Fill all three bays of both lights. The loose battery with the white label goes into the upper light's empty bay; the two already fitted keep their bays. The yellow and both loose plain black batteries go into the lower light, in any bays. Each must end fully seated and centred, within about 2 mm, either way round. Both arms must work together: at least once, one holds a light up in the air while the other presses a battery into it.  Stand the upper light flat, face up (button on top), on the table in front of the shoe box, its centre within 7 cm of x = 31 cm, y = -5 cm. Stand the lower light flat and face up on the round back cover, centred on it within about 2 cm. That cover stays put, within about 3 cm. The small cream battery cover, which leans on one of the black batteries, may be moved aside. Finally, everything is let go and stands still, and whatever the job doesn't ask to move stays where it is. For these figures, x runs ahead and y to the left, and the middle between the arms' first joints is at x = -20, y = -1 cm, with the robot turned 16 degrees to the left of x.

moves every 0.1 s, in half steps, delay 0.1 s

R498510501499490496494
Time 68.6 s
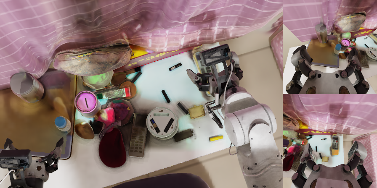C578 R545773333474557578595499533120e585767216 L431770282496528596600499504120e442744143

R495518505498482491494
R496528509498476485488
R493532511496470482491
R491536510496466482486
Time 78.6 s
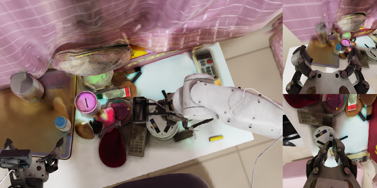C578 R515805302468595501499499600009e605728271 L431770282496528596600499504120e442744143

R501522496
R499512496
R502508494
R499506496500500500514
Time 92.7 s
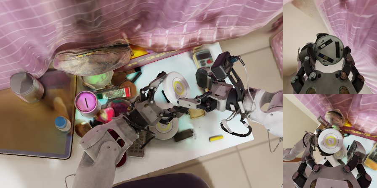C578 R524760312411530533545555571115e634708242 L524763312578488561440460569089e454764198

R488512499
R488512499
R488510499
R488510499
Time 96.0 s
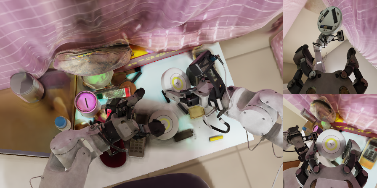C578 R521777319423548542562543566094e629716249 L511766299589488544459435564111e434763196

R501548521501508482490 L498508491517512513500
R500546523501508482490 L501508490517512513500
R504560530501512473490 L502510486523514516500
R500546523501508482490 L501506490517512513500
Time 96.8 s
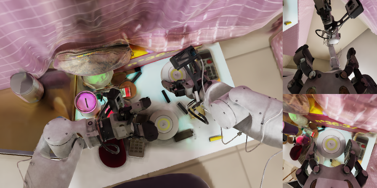C578 R523798331450568553581516556094e618727259 L510768293597497524486412546111e425760205

R505562528500512475490 L502510486521516516500
R501550521501508482490 L499506489517512513500
R501550519500508484490 L499508487519512515500
R505562522501510482490 L500510484524516519500
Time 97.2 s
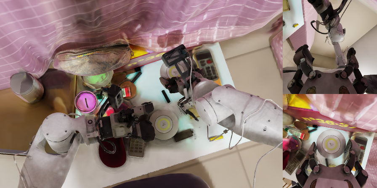C578 R524807335463574556586505551093e611732263 L510770291599504516497407536111e422758209

R501560513499504487490 L500506484528520520500e490490522
R501548504500502494490 L499508481528520520500e490490520
R504534501 L500506485528518518500
R502528494 L497510487528518520500
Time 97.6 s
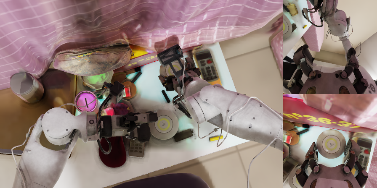C578 R524817338470576558588498547093e605736265 L510772288599515505514402516111e419756213

R501518496 L496512491528520520500
R501516496 L495516495530520520500
R502512499 L492522500528518520500
R503510497 L489524503528518520500
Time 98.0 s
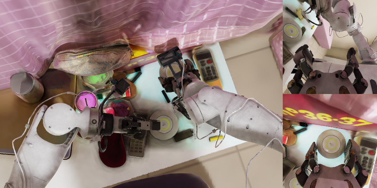C578 R524820338470576558588498547093e604738265 L509776286595531496530405489111e417752219

R501506496501500498514 L488526505528518520500
R501506496501498498513 L488526507528520520500
R501504498498498499511 L488526507528520520500e483472533
R501504498 L490524508528518520500e482472530
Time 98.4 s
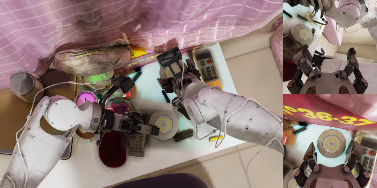C578 R524820338470576558588498548105e604738265 L506781288589545491539415465111e415748224

R505486495e508500492 L486528507527518522500
R506470491e517494490 L488526505528518520500
R513456481 L488526505528518520500
R522448473499500498500 L488526505528520520500
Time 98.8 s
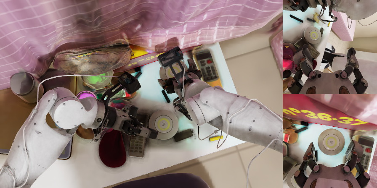C578 R525817336471576558588498548105e607737264 L504786289581558491545429446111e413745229

R535452468497500495476 L490522506526518519500
R542458466497500495476 L492520506525516517500e490482516
R539472471497500495485 L495514503518512511500e491484512
R539474469498500493474 L491516502515512512500
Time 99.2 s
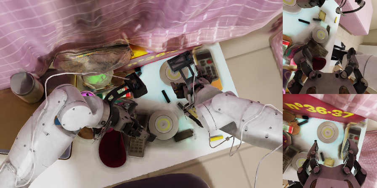C578 R533808330474578556588496547083e615730260 L502791291572569493545446429111e412742232

R549474463496500493476 L493518502519512513500
R550476461496500493486 L495516503519512513500
R551478462496500493474 L499518502517514513500
R552476460496500493476 L505522503519514513500
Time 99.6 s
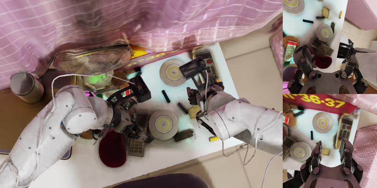C578 R544803322479581554588492546049e623723255 L500795292564577497543462418111e412741233

R547478465496500493486 L510520503517512513500
R542478466496500493484 L525528500521516514500
R542480466497500495486e526472464 L534536503526518517500
R528488479499500498492e517484474 L528524497514512510500
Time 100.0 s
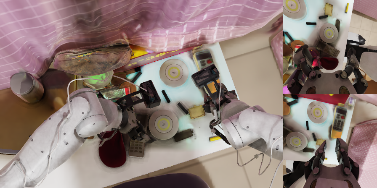C578 R552799316483583552588489546026e628717250 L503800294556583504538478410111e414741235

R511498489 L526518496511508507500
L524522504514508510500
L528522497510510509500
L520518501509506506500
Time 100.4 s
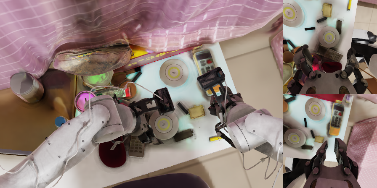C578 R555798314484584552588489546022e630716247 L509805294550586508532491406111e419742237

L512512501505504503500
L511510499505504503500
L510512501505504503500
L513512499505504503500
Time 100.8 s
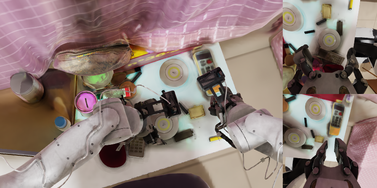C578 R555798314483584552588489546022e630716247 L512807294548587511529496405111e422742238

L510512501505504505500
L510510501505504505500
L508508500505502503500
L504506499
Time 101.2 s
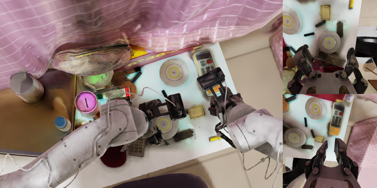C578 R554798314483584552588489546022e630716247 L513808295546588513528500404111e424743239

L503504497
hold
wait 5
L503518503
L507538504
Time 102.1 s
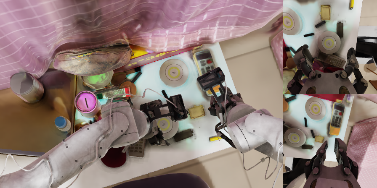C578 R554798314483584552588489546022e630716247 L514809295546588514527501404111e424743239

L508548502
L508546500
L506536500
L504528499
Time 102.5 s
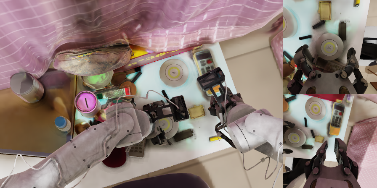C578 R554798314483584552588489546022e630716247 L516818295546588514527501404111e428745239

L502516501499500502460
L500506500499500502460
L500500500500500500460
L498500501500500500460
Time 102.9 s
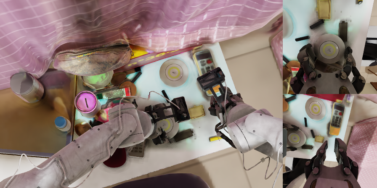C578 R554798314483584552588489546022e630716247 L517820295546588514527501404095e430745239

L498500501500500500460
L498500501500500500460
L499486502501498496490
L499472502502498494490
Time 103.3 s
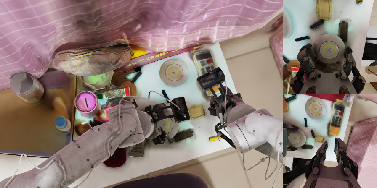C578 R554798314483584552588489546022e630716247 L517820295546588514527501404095e429745238

L497450503502494486490
L494436507503492480490
L487430511507490473490
L484426512508488469490e450510456
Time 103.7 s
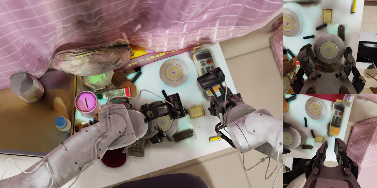C578 R554798314483584552588489546022e630716247 L515808296557580519532499405095e422745235

L485452509503490480490e470510465
L488452507504490478490
L487436511506488470490
L483452510504490478490
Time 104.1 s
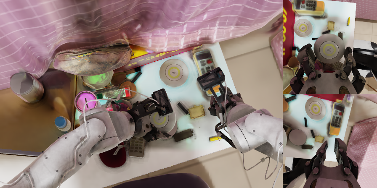C578 R554798314483584552588489546022e630716247 L513799298567570525538497408095e415746229

L483452510504490478490
L483436510506488470490
L483450510506490479490
R481510501 L485452509506490479490
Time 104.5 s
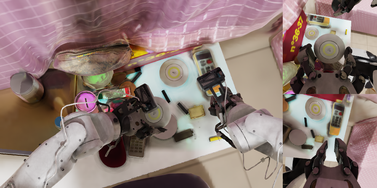C578 R554798314483584552588489546022e630716248 L510788300576556533544492411095e408745222

R462518502 L482436512505488472490
R467518501 L483452510503490480490
R460522504 L485454510505492481490e493508471
R447528507 L485442510507490473490e493510465
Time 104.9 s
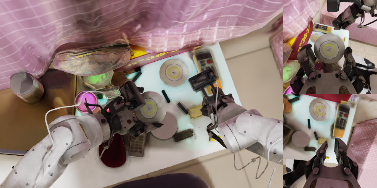C578 R548801314484584552588489546022e625722252 L507777302582541540549488413095e405746216

R448526503 L483448510504490476490
R449526505e460550518 L483452508504490478490
R442530507e452558518 L483442510505488474490
R444530500 L483450508504490478490
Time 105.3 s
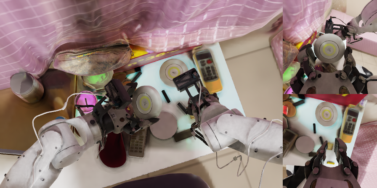C578 R536807315483584552588488546022e618730256 L503766304584524548553481417095e403746211

R451526499 L486462507504494485490
R456524503 L488468505504494486490
R458522503 L490472506503494488490
R468516504e468532502 L493478504503496490490
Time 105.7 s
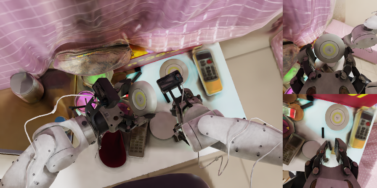C578 R528811315483584552588489547022e611737259 L501760305584516552554478419095e403747208

R481510503e479526494 L495486503502498494490
R484512500 L498494501485496488490
R485510502 L500494500472496480490
R485508500 L500496500474496483490
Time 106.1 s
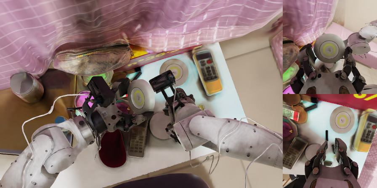C578 R523813316483584552588489547022e606742259 L501758305584512553553465423095e403747207

R487508501 L499498504477496486490
R487508501e484522490 L499496502479496486490e513512491
R487508503e483526487 L499496502477496486490e515512491
R486510498 L499496502477496484490
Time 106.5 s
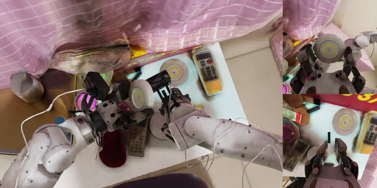C578 R520815316483584552588489547022e604744259 L501758305584513553551446433095e405749205

R492506500 L499496502451490466490
L498498501420486450490
L498498499413486446490
Re495514486 L499496502415486444490
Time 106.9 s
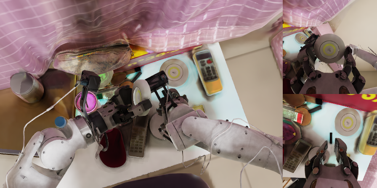C578 R519815316483584552588489547022e602746258 L501758305583514553531408475095e410753203

Re496516482 L499496502413486444490
R501504496 L498498501413486444490
L497496503413486444490e578538471
L497498503412484443490e595540471
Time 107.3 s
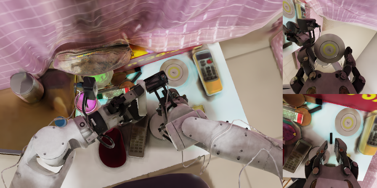C578 R519815316483584552588489546022e602747256 L502757304584514552496405532095e419758200

L495492505412482442490
Re494516482 L495494503414484442490
Re492518481 L497492503460490456490
L495492505504492470490e484498481
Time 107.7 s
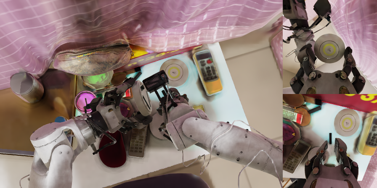C578 R520815316483584552588489546022e602749255 L502755305584509553457451576095e438764194

L494506500515494475490e457494484
L501508496515496475490
L503506497515496473490
Re494516484 L502504499516496471490
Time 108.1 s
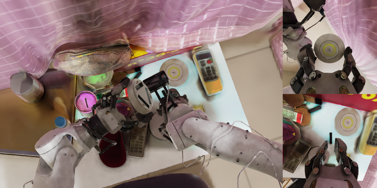C578 R520815316483584552588489546022e602749254 L501755305582489556446451568094e437764192

Re492516483 L502506501515496473490
L502504501515494473490
L500502500515494473490
L502502501515496475490
